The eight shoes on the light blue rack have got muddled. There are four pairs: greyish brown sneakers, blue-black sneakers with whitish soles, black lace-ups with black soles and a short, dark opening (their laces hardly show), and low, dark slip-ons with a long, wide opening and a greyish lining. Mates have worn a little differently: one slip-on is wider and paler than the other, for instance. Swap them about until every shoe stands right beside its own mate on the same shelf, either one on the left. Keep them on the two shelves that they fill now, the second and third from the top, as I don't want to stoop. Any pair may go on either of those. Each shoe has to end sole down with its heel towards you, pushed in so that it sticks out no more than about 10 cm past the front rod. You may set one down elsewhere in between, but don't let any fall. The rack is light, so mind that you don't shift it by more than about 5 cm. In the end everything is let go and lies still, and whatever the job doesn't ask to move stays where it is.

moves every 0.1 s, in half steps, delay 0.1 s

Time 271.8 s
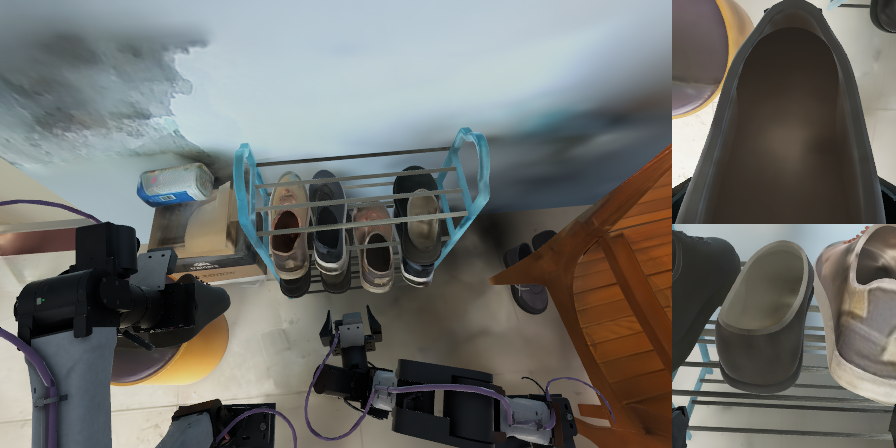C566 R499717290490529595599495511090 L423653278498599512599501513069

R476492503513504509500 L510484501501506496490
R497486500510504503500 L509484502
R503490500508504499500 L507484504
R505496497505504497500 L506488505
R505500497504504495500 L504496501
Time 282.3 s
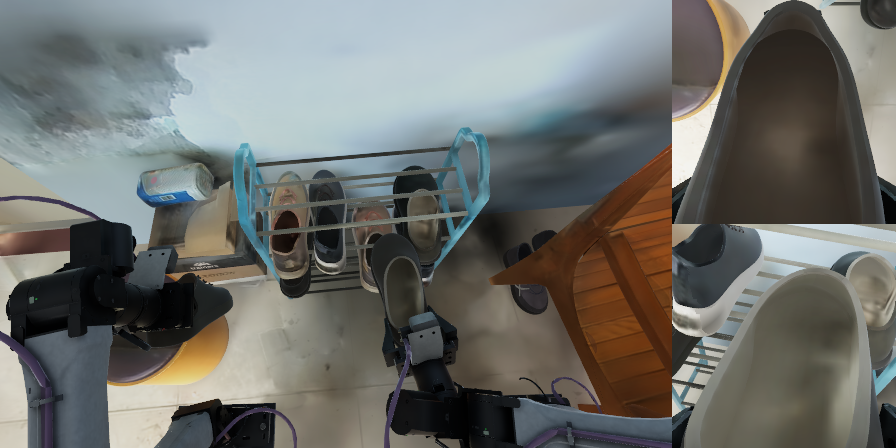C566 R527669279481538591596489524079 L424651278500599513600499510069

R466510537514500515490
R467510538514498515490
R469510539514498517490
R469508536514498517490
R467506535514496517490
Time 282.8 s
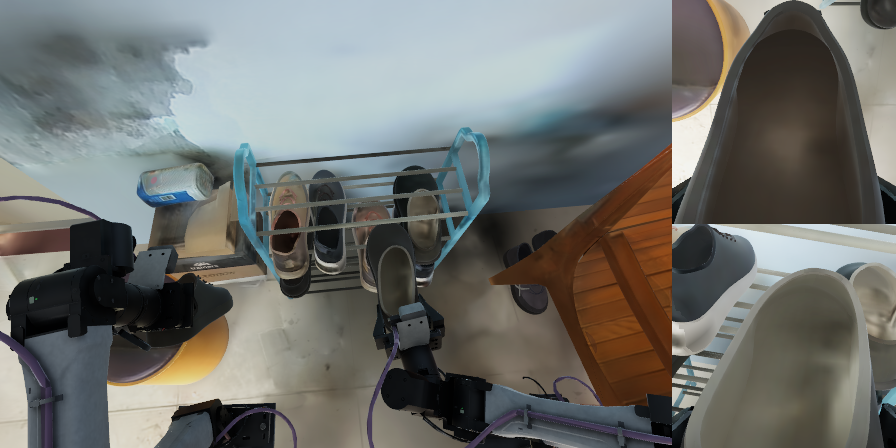C566 R525675287484530594597488521079 L424651278500599513600499510069

R469506534514496517490
R471508533514494517490
R470508535514494517490
R467508538513492519490
R462508557513490519490
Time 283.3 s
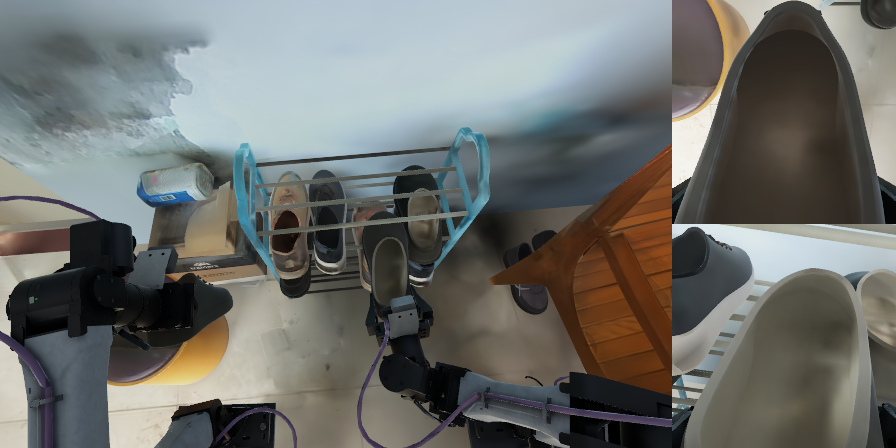C566 R522680293486522596598488517079 L424651278500599513600499510069

R459508573511488520490
R457502587510488522490
R453490592513486525490
R452474590513484527490
R451466587513482525490
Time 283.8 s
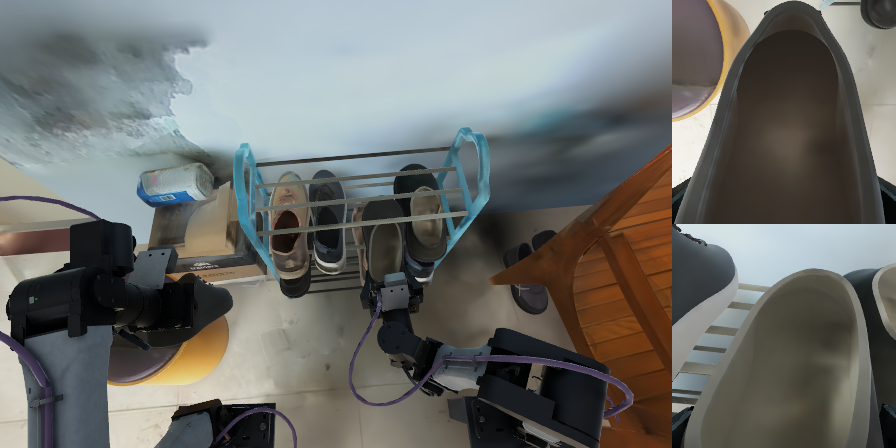C566 R521688309490519598599489512079 L424651278500599513600499510069

R452460580512480523490
R458464577510482519490
R460478565508482515490
R462494557507482514490
R465510538507482511490
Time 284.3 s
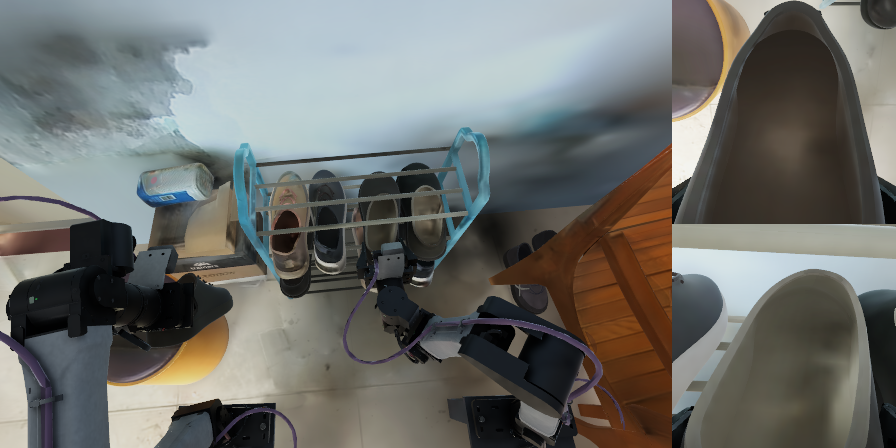C566 R520686324491516598599494510079 L424651278500599513600499510069

R468518525507482511490
R471514515507484511490
R472516511505484512490
R475514508504484511490
R481512507502486510490
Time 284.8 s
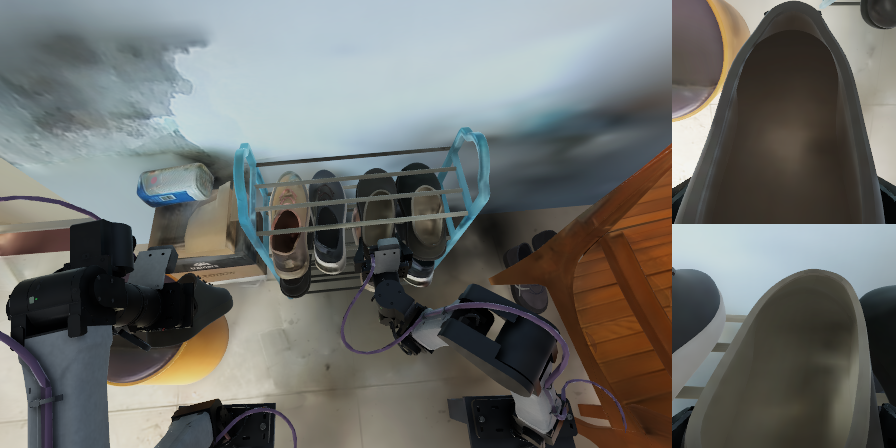C566 R519690328491513599599495510079 L424651278500599513600499510069

R488510508501488508490
R497510510501492508490
R502510513499494507490
R508508512499496507490
R512510513500498506490
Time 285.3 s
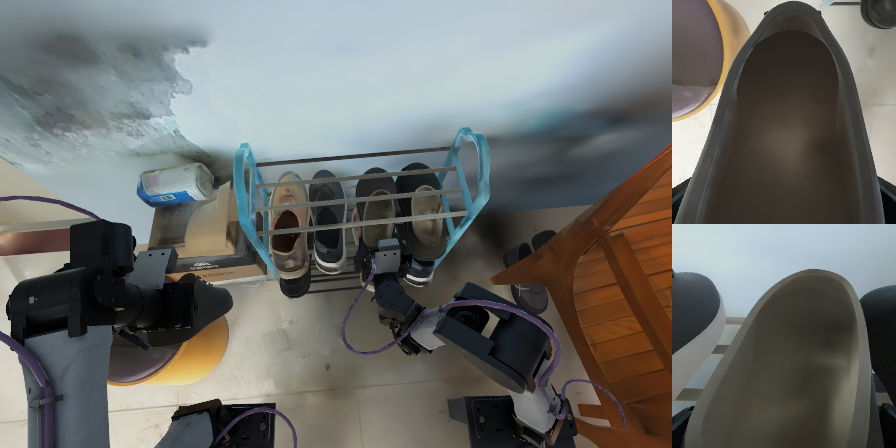C566 R519691328491512599599496510079 L424651278500599513600499510069

R514510515
R515510513
R512510513
R512510510499498504514
R512510510499498504512
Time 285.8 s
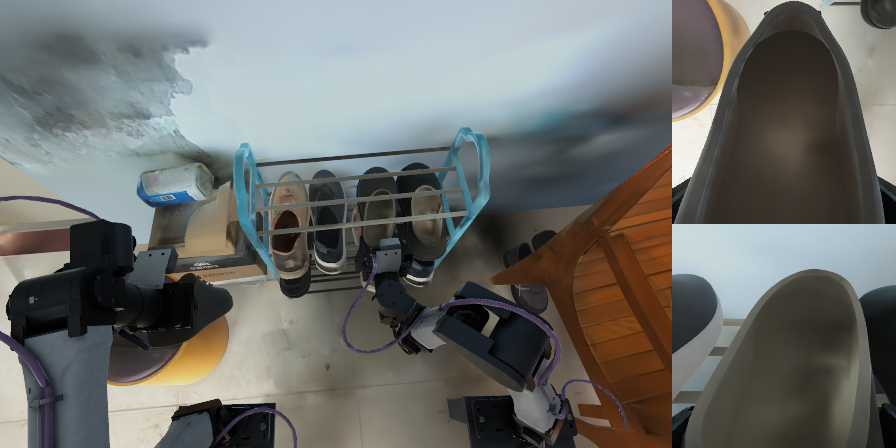C566 R519691328491512599599497510079 L424651278500599513600499510069

R512510510499498504511
R508510509
R506510508
R505510504
R504506501
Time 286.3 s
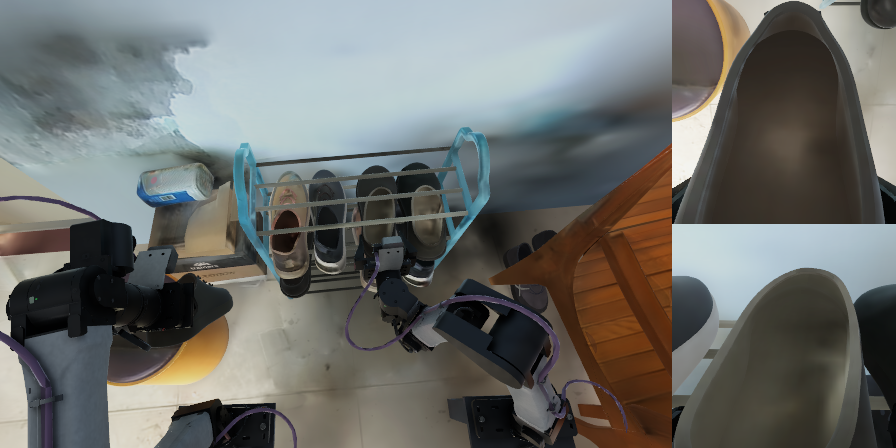C566 R520691330490511599599499510089 L424651278500599513600499510069

R503504500
hold
hold
hold
R503476497500502500500 L526512464507490501490
R505452494500504503500 L551526428513482503490
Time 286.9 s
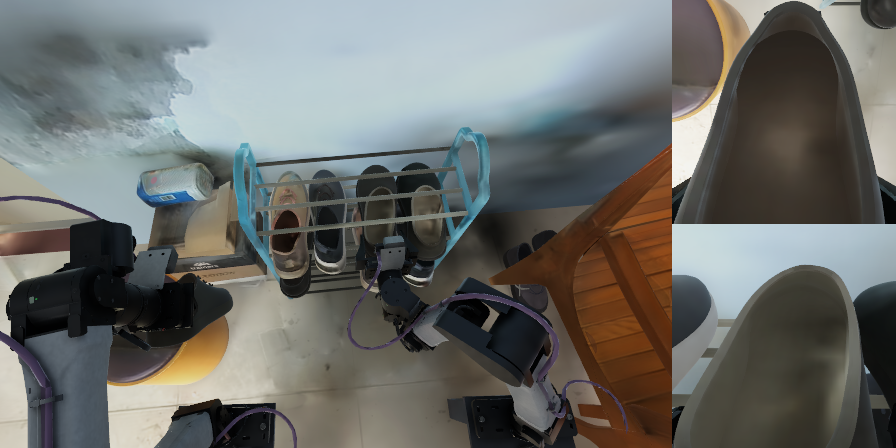C566 R521692330490512599599500510089 L424651278500599513600499510069

R511438457498506506500 L576534420525480505490
R514428422497508510500 L580534437531478503490
R521434381492502512500 L570536471533478502490
R514452354485490511500 L562534495534474500490
R529468364476482503500 L557528507537472497490
